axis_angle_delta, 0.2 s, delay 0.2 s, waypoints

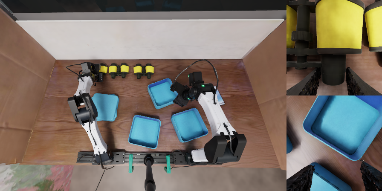R 353 -177 160, 21 31 -93, 82 -57 -1, 65. L 576 375 34, 54 -6 -84, -4 -100 5, 34. Camera 65 28 898, 38 1 -93, 0 -100 -1

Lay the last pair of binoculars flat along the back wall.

right position: 0.1 -0.2 0.5; rotation: 0.58 -0.42 -0.70 2.5; gripper: 6.6
left position: 0.6 1.8 -0.8; rotation: 0.64 0.07 0.76 4.0; gripper: 0.0
